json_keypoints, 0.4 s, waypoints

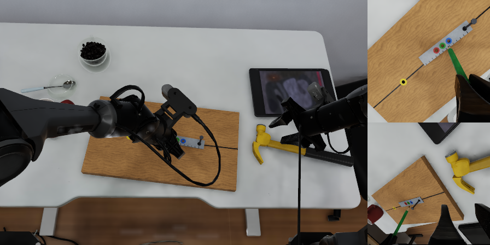R 299 -279 134, 13 46 -88, -64 -64 -43, 44. L 274 4 144, 19 -19 -96, -73 -68 0, 9. Camera -10 -8 844, 42 -4 -91, -1 -100 4
{"right": {"points": [283.6, -334.2, 239.1, 319.8, -258.7, 147.3, 278.6, -299.8, 119.8]}, "left": {"points": [251.4, 27.3, 259.1, 263.4, -5.9, 143.5, 284.6, 14.0, 143.7]}}

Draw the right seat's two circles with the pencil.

{"right": {"points": [287.6, -334.8, 237.8, 325.0, -256.9, 148.5, 281.1, -295.0, 120.2]}, "left": {"points": [253.1, 25.5, 261.2, 269.7, -7.2, 146.6, 284.3, 6.4, 146.5]}}
